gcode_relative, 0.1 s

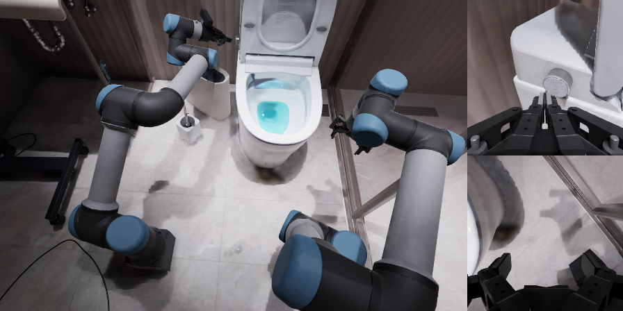R 333 -352 468, 1 -1 -100, -66 -75 0, 85. L 916 102 436, 38 -80 -47, -90 -43 0, 1. Camera -156 2 1195, 50 3 -87, 7 -100 0

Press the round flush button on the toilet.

T2 G91 G1 X0.0 Y0.0 Z0.0 A0.0 B0.0 C0.0 S0.4
